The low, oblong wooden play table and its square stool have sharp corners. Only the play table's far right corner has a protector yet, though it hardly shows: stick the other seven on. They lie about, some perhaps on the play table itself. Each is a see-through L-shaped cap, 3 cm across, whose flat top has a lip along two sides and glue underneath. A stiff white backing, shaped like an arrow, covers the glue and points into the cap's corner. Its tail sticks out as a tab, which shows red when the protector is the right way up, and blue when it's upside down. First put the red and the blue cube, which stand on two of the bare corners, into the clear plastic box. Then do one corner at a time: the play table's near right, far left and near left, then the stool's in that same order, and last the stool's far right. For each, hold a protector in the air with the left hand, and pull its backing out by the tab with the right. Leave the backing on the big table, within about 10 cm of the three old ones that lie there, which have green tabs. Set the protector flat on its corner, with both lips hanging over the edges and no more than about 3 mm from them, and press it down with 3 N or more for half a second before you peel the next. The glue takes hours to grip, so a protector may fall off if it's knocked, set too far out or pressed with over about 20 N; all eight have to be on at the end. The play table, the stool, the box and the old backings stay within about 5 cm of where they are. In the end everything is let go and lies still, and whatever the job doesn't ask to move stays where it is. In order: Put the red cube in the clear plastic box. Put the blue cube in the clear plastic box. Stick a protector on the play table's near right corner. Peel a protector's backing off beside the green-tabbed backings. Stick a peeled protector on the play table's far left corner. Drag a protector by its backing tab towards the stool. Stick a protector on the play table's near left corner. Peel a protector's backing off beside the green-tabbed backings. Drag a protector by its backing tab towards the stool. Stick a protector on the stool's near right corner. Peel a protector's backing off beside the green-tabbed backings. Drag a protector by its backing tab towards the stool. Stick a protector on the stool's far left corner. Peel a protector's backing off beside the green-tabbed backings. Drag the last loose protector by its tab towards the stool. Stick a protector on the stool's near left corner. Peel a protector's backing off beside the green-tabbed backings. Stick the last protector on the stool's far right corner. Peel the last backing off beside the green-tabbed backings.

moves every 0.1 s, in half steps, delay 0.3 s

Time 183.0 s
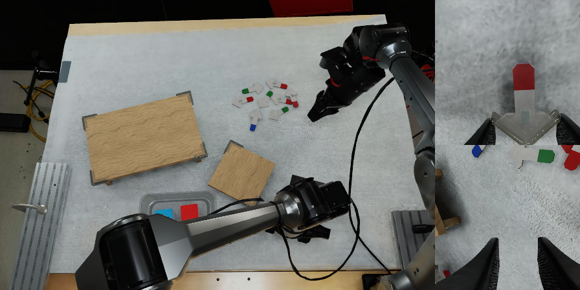C569 R551688340453586481566549557029 L533702279502600500596499471044

R461486514518482517500 L462468561511526493490
R461486514519480518500 L458480568512528491490
R464486514518482517500 L462486564512528491490
R462486513518480517500 L464488569513528489490
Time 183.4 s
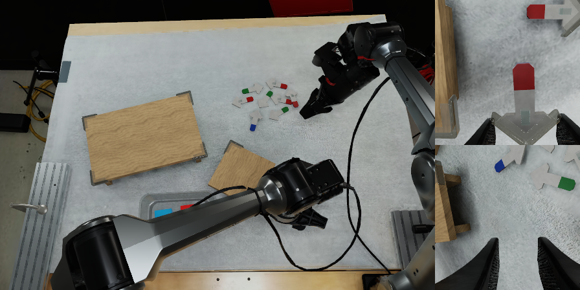C569 R546686341447583483555550567029 L530691286509600504591493459044

R460488513517480519500 L463490574513530487490
R462490513515482518500 L469492565512528488490
R461494512517482519500 L468492567510530487490
R461496512517480519500 L464490572511532486490
